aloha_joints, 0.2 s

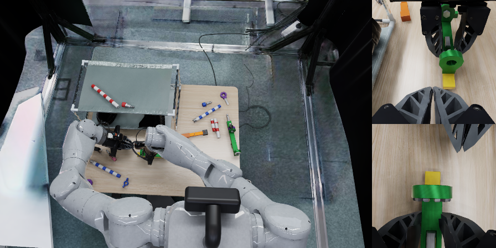R joints -49 -115 26 -38 -19 46 49, 342 251 29, 0 29 -96, 100 -1 0, 22. L joints 56 -34 -38 -51 -20 -27 -75, 368 334 57, 1 -67 -74, -100 0 -1, 0. Camera -23 53 1304, 38 2 -92, 5 -100 0
[0.983, -0.592, -0.657, -0.893, -0.350, -0.477, -1.305, 0.00, -0.848, -1.999, 0.450, -0.664, -0.333, 0.806, 0.851, 0.28]

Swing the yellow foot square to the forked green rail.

[0.981, -0.621, -0.653, -0.867, -0.352, -0.488, -1.304, 0.00, -0.848, -1.999, 0.450, -0.664, -0.333, 0.806, 0.851, 0.12]
